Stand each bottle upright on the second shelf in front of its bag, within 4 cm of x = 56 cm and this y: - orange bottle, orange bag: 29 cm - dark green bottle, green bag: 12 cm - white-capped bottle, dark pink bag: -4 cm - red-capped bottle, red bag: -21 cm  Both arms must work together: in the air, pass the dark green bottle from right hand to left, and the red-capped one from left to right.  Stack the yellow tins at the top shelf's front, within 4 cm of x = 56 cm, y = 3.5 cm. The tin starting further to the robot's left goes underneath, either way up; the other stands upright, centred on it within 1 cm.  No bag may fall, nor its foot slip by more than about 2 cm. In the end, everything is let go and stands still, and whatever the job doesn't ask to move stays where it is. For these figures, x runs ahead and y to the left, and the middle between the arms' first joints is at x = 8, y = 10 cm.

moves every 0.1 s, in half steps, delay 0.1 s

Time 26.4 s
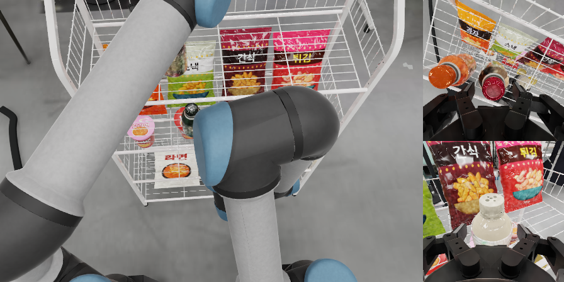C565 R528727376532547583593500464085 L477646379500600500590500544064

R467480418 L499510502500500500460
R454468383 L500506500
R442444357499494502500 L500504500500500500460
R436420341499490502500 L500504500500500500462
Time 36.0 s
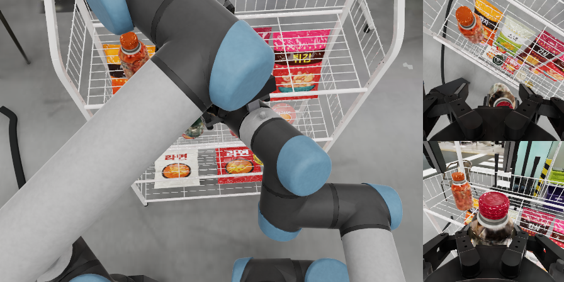C565 R505652347460547579589500545060 L491632354487598517582501557085

R632656474500582500490 L416572504571514545500
R630670488502582501490 L416578504571514543500
R630678497502582501490 L416580504573516543500
R629682499502584501490 L420576503570514540500
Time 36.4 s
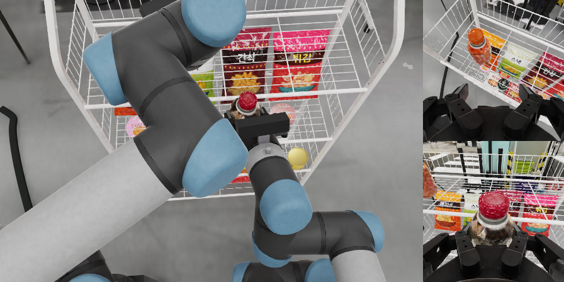C565 R521669344488547587599500513060 L481640354472585545585501552085

R627684498500584500490 L424572504566514537500
R627684498500584500490 L433564502560512531500
R627684498500582500490 L441558502553512527500
R627672515501574498490 L452548501542510520500
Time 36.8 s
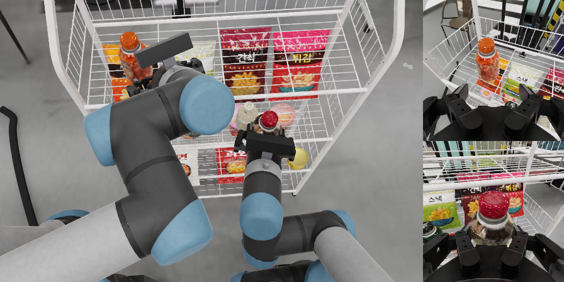C565 R536692345519547586598500478060 L471648355463563568588501548085

R628658532501566498490 L461540499535508516500
R626628570501546498490 L473528499524506511500
R625600603501530498490 L484518500515504506500
R615570630500512500490 L492512500507502504500
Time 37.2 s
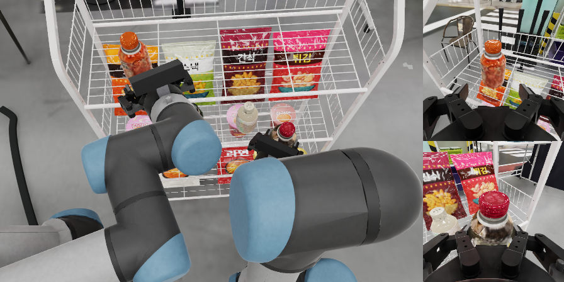C565 R551710350542547578588500453060 L467653355461549578590500544085

R609548647500500500490 L496508499
R596536641 L498506499
R584532629500492500490 L498504499
R564538599501492498490 L498504499
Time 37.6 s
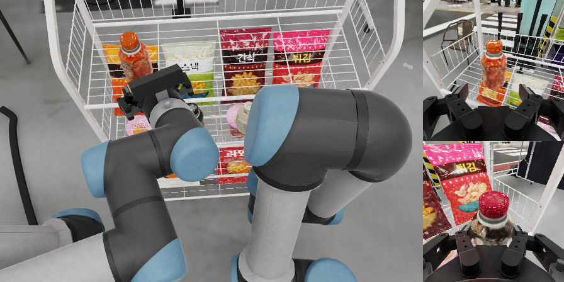C565 R563718366543547577587500450060 L466653355461547579590500544085

R545546569501494498490 L498504499
R528546541 L498504499
R517542521 L498504499
R509530511 L498504499
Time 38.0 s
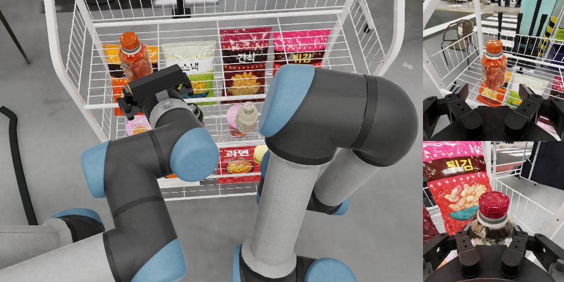C565 R569723376542547578588500453060 L466653355461547579590500544085

R505520504
R504510501
R502506499
hold
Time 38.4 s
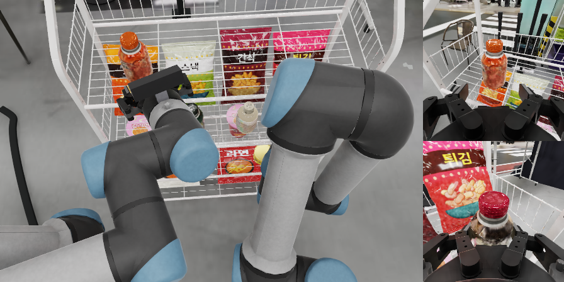C565 R570725377541547578588500453060 L466654355461547579590500544085

hold
hold
hold
hold
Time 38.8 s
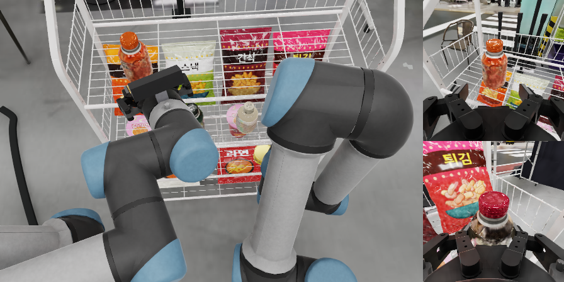C565 R570725377541546578588500453060 L466654355461547579590500544085

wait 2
R502502499498500501525 L494504515
R501502498498500501525 L485508531
R501502498498500501525 L478512550
R501502498500500500525 L470518562
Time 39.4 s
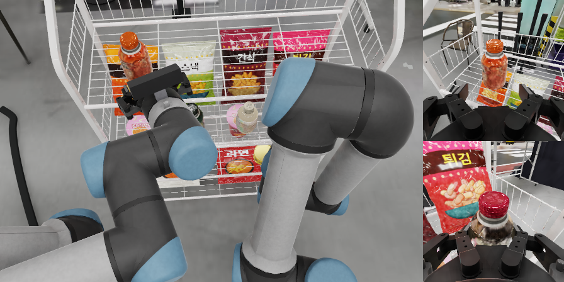C565 R570725377541547578588500453063 L465654356461547579590500544085

R501502498500500500520 L470518562
R501500498500500500505 L471516558
L480512542
L486510527
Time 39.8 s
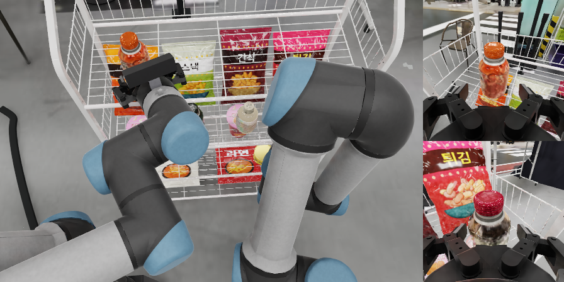C565 R570726377541547578588500453085 L462656363461547579590500544085

L492506514
L496506507
L499504504
hold
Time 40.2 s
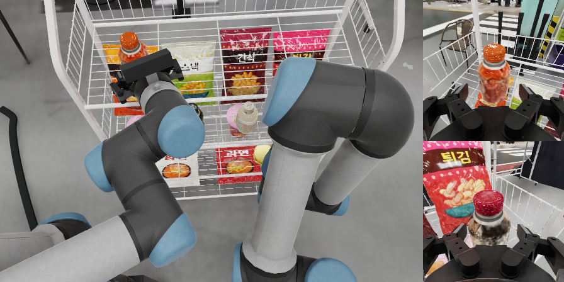C565 R570726377541547578588500453085 L460657366461547579590500544085

hold
hold
R490494483 L492508514
R482488468 L485512531
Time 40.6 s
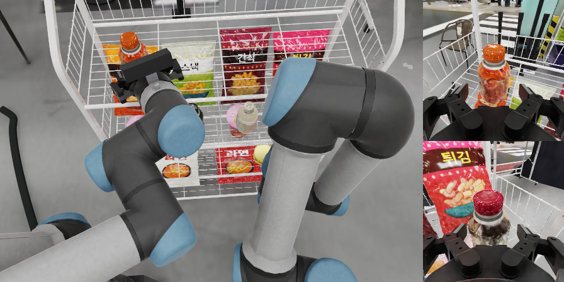C565 R570726377541547578588500453085 L460657366461547579590500544085

R467482439 L476518547
R455474417 L471522560
R449472407 L469522558
R448472404 L472520555
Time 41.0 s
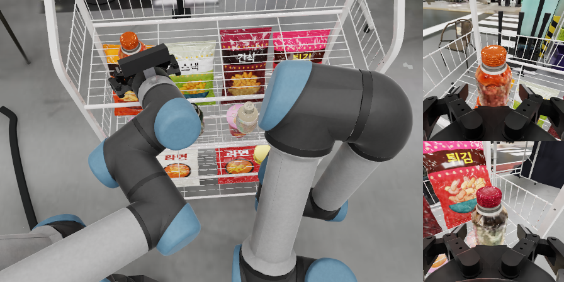C565 R567724371541547578588500453085 L458659371461547579590500544085

R453474414 L477516544
R460478427 L482512534
R473484449 L487508523500500500460
R482490468 L492506514500500500460
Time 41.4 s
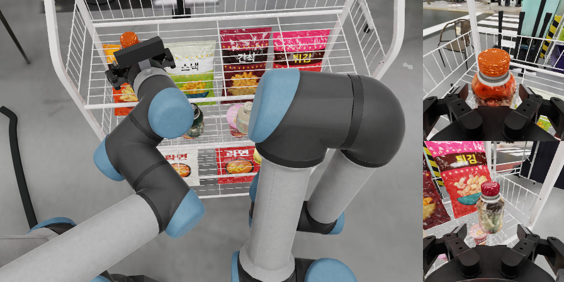C565 R561721360541547578588500453085 L455661377461547579590500544085

R490494483 L496504507500500500460
R494496492 L499502504
R497496497 L499500502500500500460
L500500500500500500460
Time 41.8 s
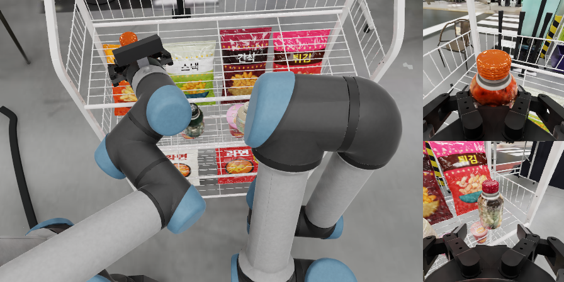C565 R560721357541547578588500453085 L455661378461547579590500544061

L500500500500500500460
L500500500500500500460
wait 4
L504484495
L505466489
L509450484
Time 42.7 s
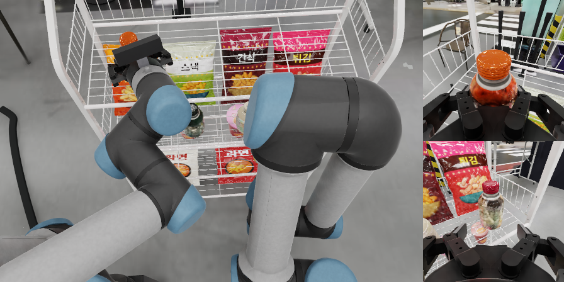C565 R560720357541547578588500453085 L455661378461547579590500544060

L510438480
L509448484
L505460489
L504474495
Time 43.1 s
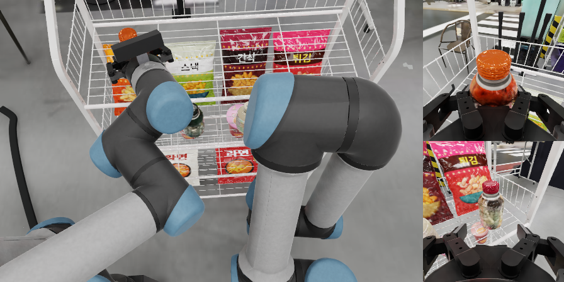C565 R560720357541547578588500453085 L455656376461547579590501544060

L503484497
L502488499
L502490499
L502492501
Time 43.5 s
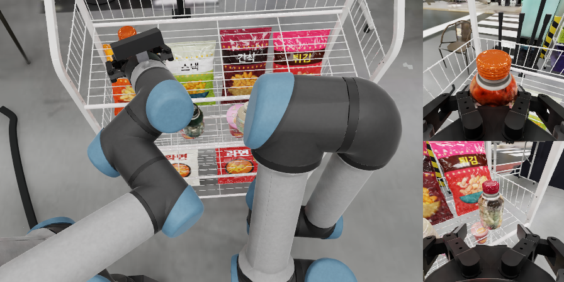C565 R560720357541547578588500453085 L456654375461547579590501544060

L502492501
L502492501
L502492501
L502492501
L502492501
L502492501
L500494500
L500496500
hold
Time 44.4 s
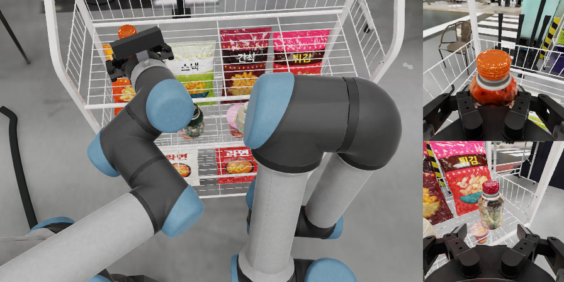C565 R560720357541547578588500453085 L456653375461547579590500544060

hold
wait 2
R497488481499508502500 L500500477
R496474462498516501500 L500500454500498500490
R494440434497530503500 L500498411
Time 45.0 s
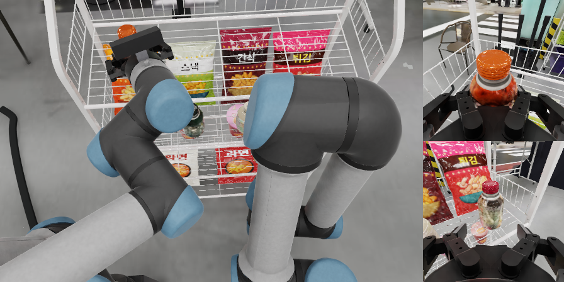C565 R560720357542547578588500452085 L456652375461547579590500544060

R492410410495540503500 L499498375500494500490
R494372411495544503500 L498498344499494502490
R496386426498534501500 L496500372
R500362434498534501500 L493500361501494502490
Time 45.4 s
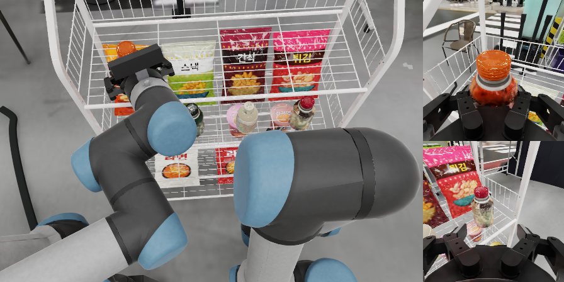C565 R559713350550549571582500442085 L457652364460547579589500545060

R504336449500532500500 L493516369
R507312460500532500500 L495532370502494501490
R511292468500532500500 L494572395
R512278472500532500500 L496606418
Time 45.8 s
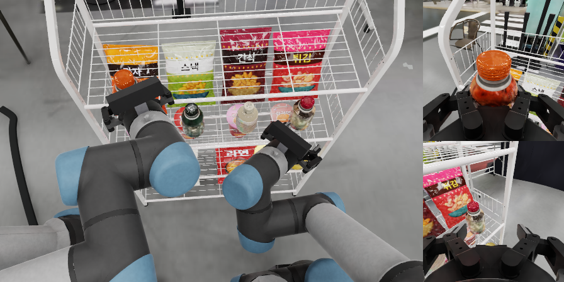C565 R559694343560550562572500430085 L457654346458547578588500547060

R514268473500530500500 L497646449
R514266473502530501500 L502678471
R514268473502530499500 L504698487499496502490
R514270473502530499500 L504712495
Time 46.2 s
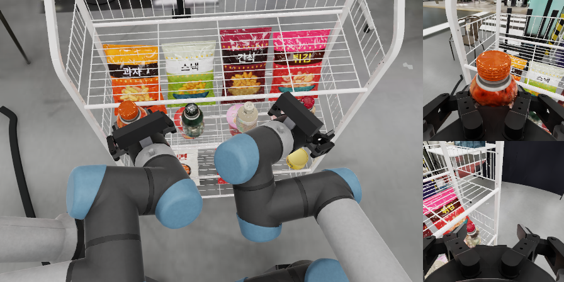C565 R561668341568551553562500421085 L457669338458547577588499548060

R513274475502530499500 L502716499
R513274477500530500500 L501718502
R512284478500528500500 L490700520
R512292478500526500500 L482684536
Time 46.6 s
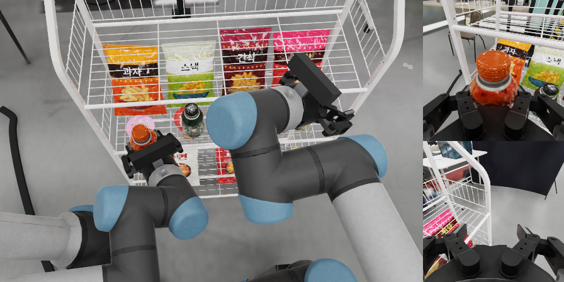C565 R562641339574550544551500414085 L459694338457547577587499549060

R510316480500524500500 L467646566499502502490
R508368486500518500500 L463602565
R506384487501516498500 L458572577499504502490
R505424491501510498500 L455548571
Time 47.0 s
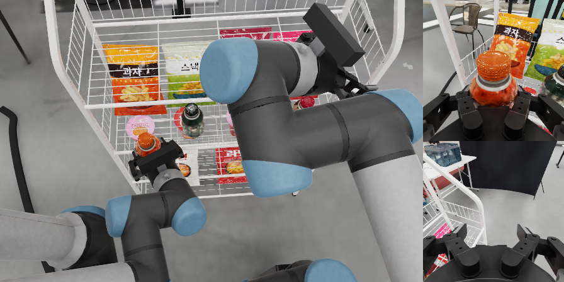C565 R564619337578551536542500409085 L457713344457547577587499549060

R502434492501508498500 L452532582499506502490
R502454494 L454522574
R501454496502506501500 L448516589499506502490
R501466496 L454512576
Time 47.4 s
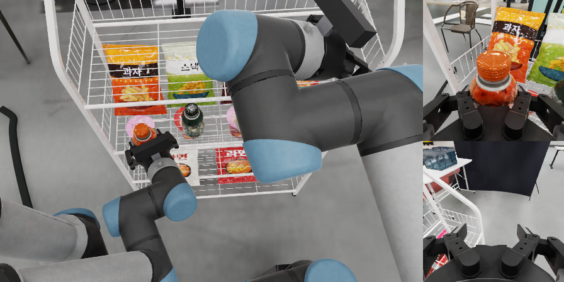C565 R564611336580550533539499408085 L453718354459547578588499547060

R501476498 L450518582501506502490
R501486498 L451524586501506502490
R501492498 L459538572
R501496498 L465548557
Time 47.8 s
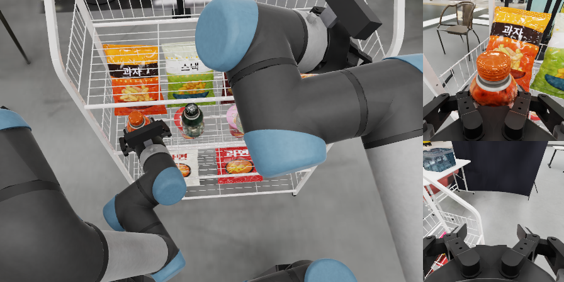C565 R564607336580550533538500407085 L448719364460547579589499545060

L476548535
L484544520
L491532510
L495522505
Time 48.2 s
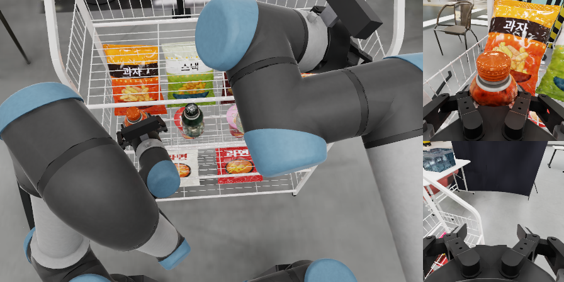C565 R564607336580550532537500407085 L445724370461546580590500544060

L496514501
L496508499
L496506499
L496504499
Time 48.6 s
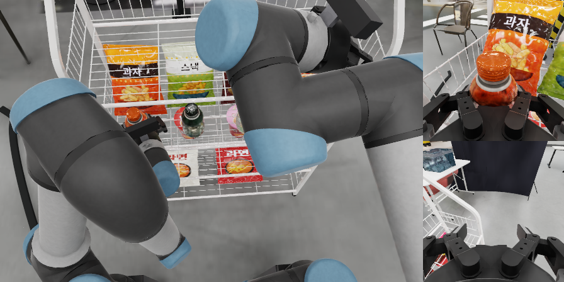C565 R564607336580550532537500407085 L444726370461546580590499544060

L496504499
L498504499
L499504498
L499504498
L499504498
L497504497
L496504499
L496504499
L496504499
L498502499498500501525
L499502498498500499525
L499502498498500499525
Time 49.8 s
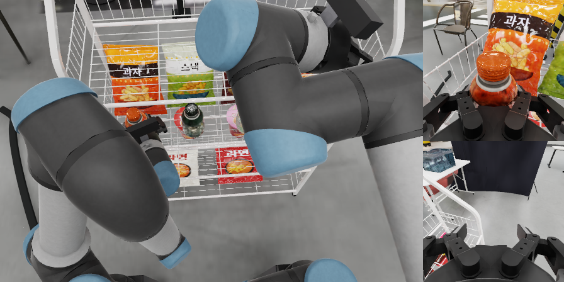C565 R564607336580550532537500407085 L444726370461547579590500544060

L498502499500500500525
L498502499500500500521
L498502499500500500506
hold
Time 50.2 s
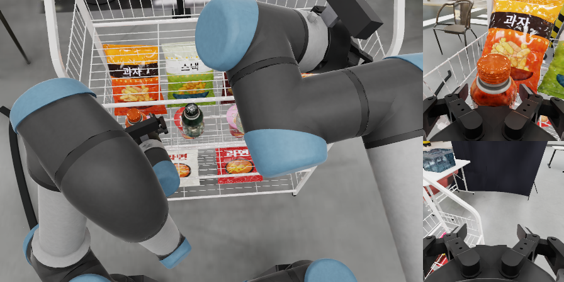C565 R564607336580550532537500407085 L444726370461547579590500544085

hold
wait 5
L508496479
L518492459
L539484421
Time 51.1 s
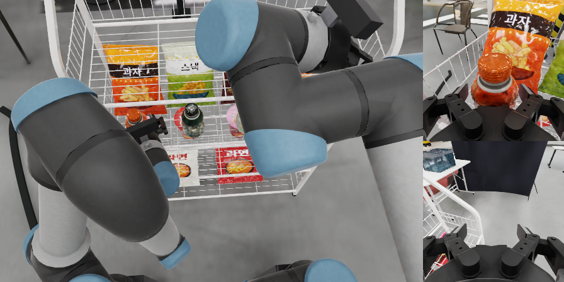C565 R564607336580550532537500407085 L444727369461547579590500544085

L552476396
L548478403
L567476394500506500500
L585476389500512500500
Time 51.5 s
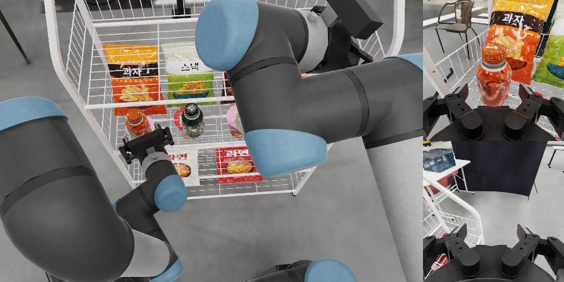C565 R564607336580550532537500407085 L450725359461548579590500544085

L623482401498528499500
L655486414497544497500
L684492435495558496500
L704498455493568496500
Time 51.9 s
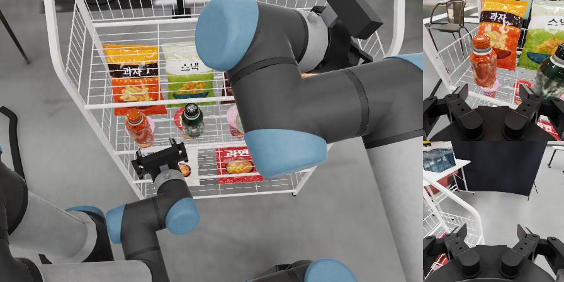C565 R564607336580550532537500407085 L463723348469548582594501535085

L706512468492574498500
L664514479494560498500
L663524483494564498500
L646542484496564499500
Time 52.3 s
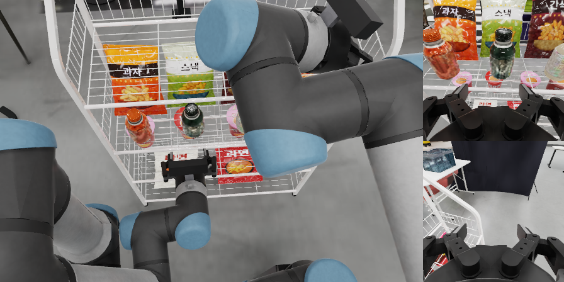C565 R564607336580550532537500407085 L486724344493551585600500508085

L617542489498556499500
L622562488498564499500
L618588487500570500500
L619614483500580500500
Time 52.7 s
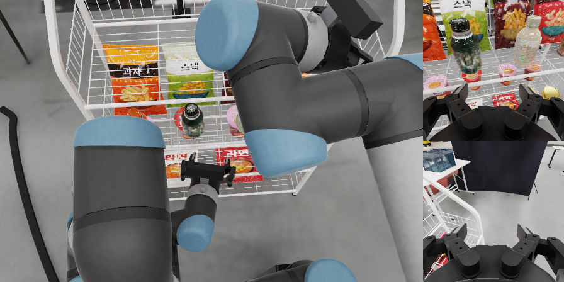C565 R564607336580550532537500407085 L502729342514553583599500483085

L617638483501586498500
L613658482502590499500
L604676483502588499500
L594686485505582497500
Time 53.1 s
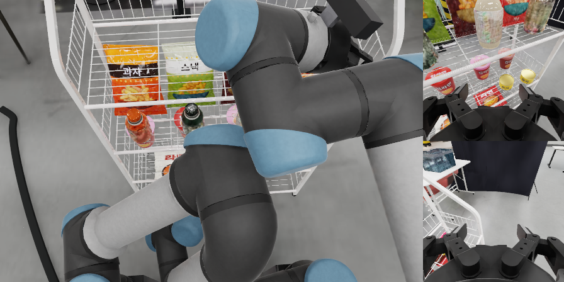C565 R564607336580550532537500407085 L516745340541555573588500452085

L575696492503566497500
L558702500502552499500
L546690521502534499500
L540678542502520499500
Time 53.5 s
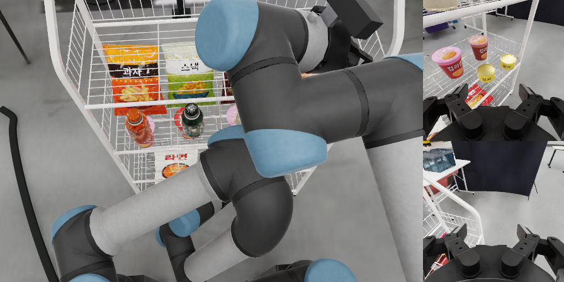C565 R564607336580550532537500407085 L526765339559554560571500430085

L544642581501504498500
L549614613500492500500
L562582636500486500500
L571560648500482500500
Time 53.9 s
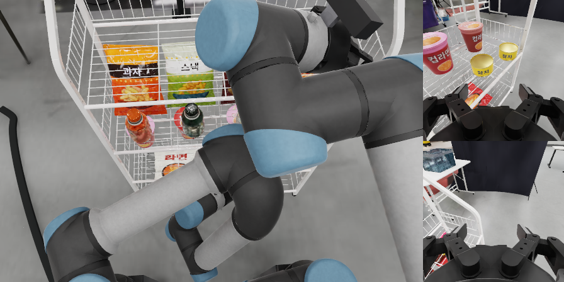C565 R564607336580550532537500407085 L532787347563553556566500425085

L577540640500486500500
L581528628500488500500
L573516603500492500500
L566508583
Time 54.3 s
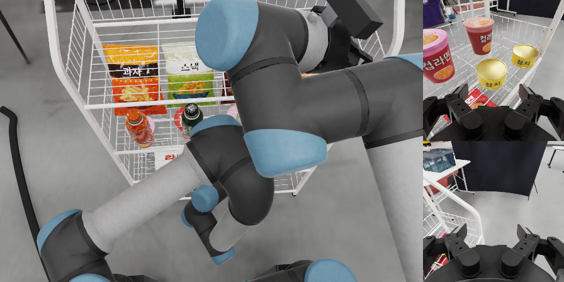C565 R564607336580550532537500407085 L540793364559553560571500430085

L548502557
L533498536
L521496520
L513494512
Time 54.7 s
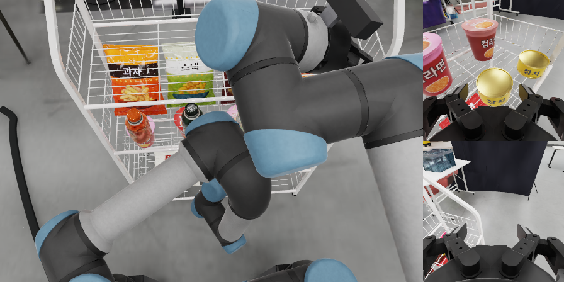C565 R564607336580550532537500407085 L546795371558554561572500431085

L509494507
L505492504
L504494501
L502496501
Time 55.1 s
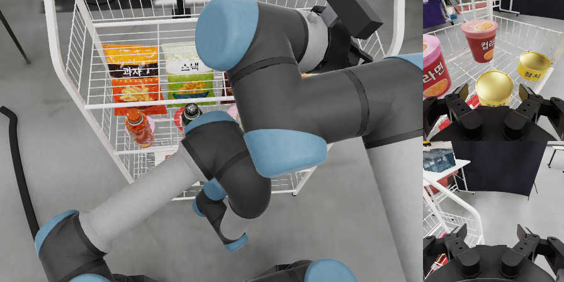C565 R564607336580550532537500407085 L547795372558554561572500431085

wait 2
L508512508
L516526517
L523536523
L524544525
L521542522
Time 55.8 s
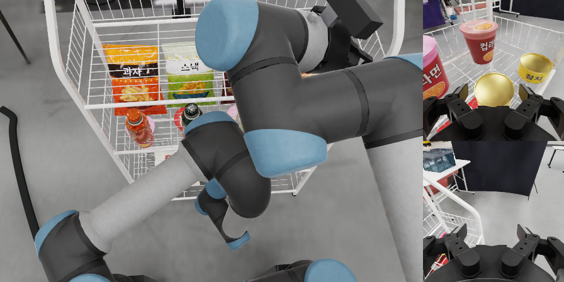C565 R564607336580550532537500407085 L549796375559553561572500431085

L516538519
L511530513
L506524508
L503518503500500500460
